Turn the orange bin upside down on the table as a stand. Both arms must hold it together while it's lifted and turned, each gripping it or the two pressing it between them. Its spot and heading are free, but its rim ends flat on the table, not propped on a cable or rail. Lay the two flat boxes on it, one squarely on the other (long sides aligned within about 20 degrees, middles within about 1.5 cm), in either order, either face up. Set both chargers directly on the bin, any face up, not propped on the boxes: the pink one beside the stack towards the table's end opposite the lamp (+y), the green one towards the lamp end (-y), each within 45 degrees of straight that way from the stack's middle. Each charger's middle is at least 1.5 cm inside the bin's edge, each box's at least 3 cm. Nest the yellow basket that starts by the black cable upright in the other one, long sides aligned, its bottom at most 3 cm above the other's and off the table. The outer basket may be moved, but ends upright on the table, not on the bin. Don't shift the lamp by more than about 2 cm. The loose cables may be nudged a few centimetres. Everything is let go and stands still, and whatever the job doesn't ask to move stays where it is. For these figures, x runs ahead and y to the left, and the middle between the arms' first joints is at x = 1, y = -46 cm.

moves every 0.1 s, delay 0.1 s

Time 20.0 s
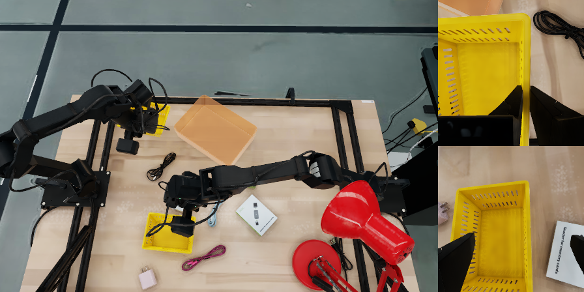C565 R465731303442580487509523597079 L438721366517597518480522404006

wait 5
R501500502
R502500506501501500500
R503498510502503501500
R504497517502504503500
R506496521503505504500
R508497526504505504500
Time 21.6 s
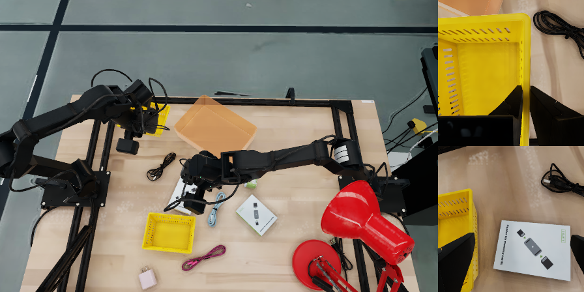C565 R475728324433574504523515596079 L438721366517597518480522404006

R532500536505509505500
R535501535505510506500
R539503535506510505500
R541504533506510505500
R542504531506510505500
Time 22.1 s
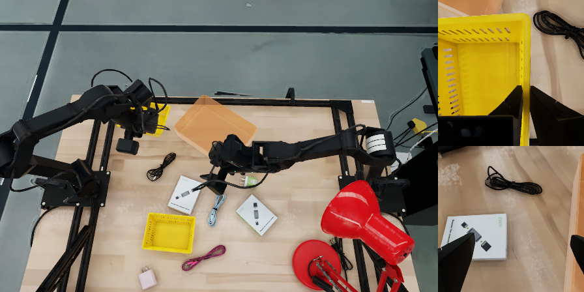C565 R495728343429566524539508592079 L438721366517597518480522404006

R543505527506510505500
R543507525505509504500
R542508522504509504500
R539508518504508503500
R535506515504507503500
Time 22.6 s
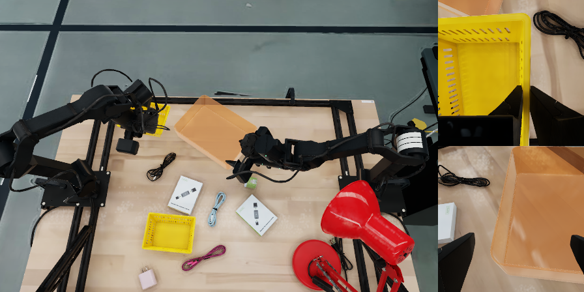C565 R516730355429558541553504585079 L438721366517597518480522404006

R531505512504506502500
R525505509503505502500
R519505507502504501500
R510502504
R504500502
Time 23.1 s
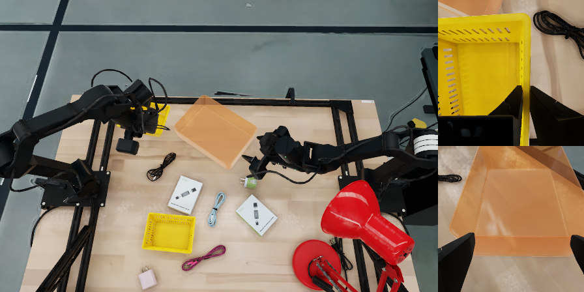C565 R528732359431554549559501581079 L438721366517597518480522404006

hold
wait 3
L502500500
L506500497499500500495
L511499493498499500495
L517498488
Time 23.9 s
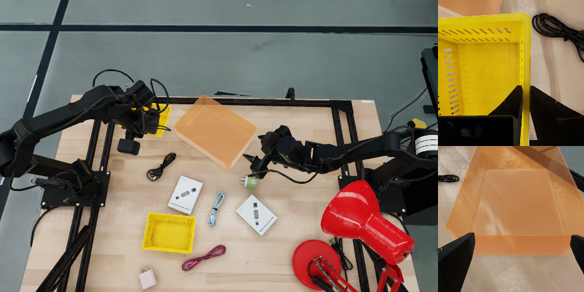C565 R528732359431553549559501581079 L440721365517597517480520404006

L521498483498498501495
L525498478498498501495
L528499473497498501495
L530499468497498501495
L531499462498498502495
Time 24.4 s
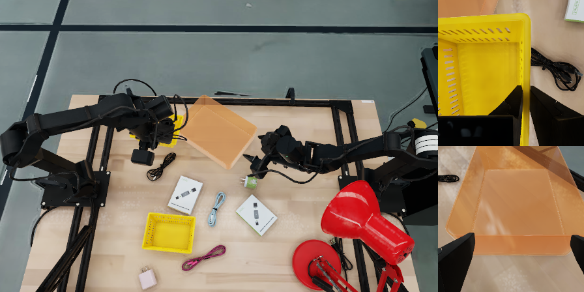C565 R528732359431553549559501581079 L453720353515598514482517403006

L530500456499498502495
L529500450499498501495
L525501446499497501495
L521502441
L517503439500498500495
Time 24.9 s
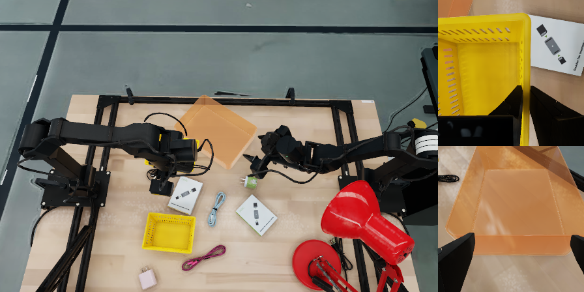C565 R528732359431553549559501581079 L466720327512598515485516403006

L512503437500498500495
L506504438501497499495
L501504440501497499495
L497505442501498499495
L493504446501499498495
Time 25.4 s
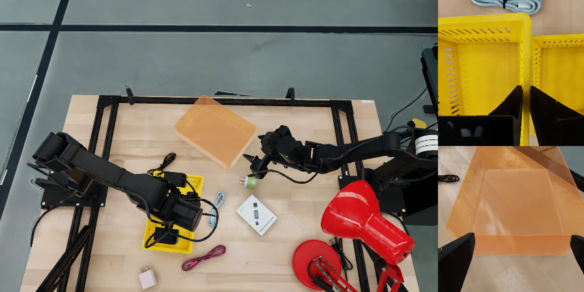C565 R528732359431553549559501581079 L468722297513598518489519403006

L491504452
L490504459501499498495
L491503468
L492502476500499498495
L495501487
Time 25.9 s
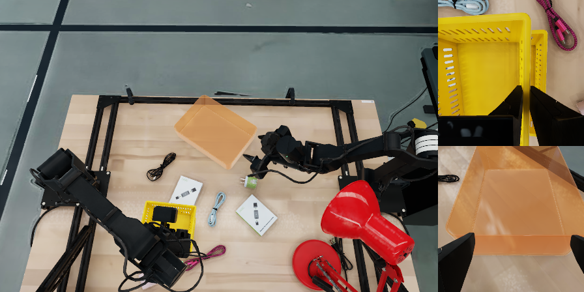C565 R528732359431553549559501581079 L464724279517597520490521403006

L498501495
hold
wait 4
L500506499
L501510500
L501512499
